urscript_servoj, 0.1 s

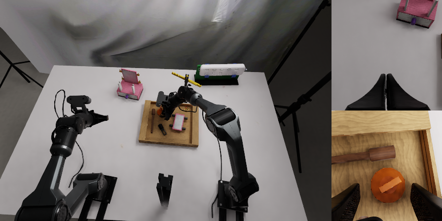R joints 29 132 -97 34 44 -74, 405 35 36, 6 49 -87, 99 -13 -1, 60. L joints 11 58 -42 1 42 -2, 255 324 227, 62 6 -78, 10 -100 -1, 0. Camera -119 -6 930, 51 2 -86, 5 -100 0
servoj([0.5046, 2.2982, -1.6847, 0.5909, 0.7622, -1.2982]) # right
rq_move(102) # right
servoj([0.1956, 1.0055, -0.7297, 0.0164, 0.7298, -0.0284]) # left
rq_move(255) # left

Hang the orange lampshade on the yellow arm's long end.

servoj([0.5148, 2.3232, -1.7084, 0.5936, 0.7490, -1.3042]) # right
rq_move(101) # right
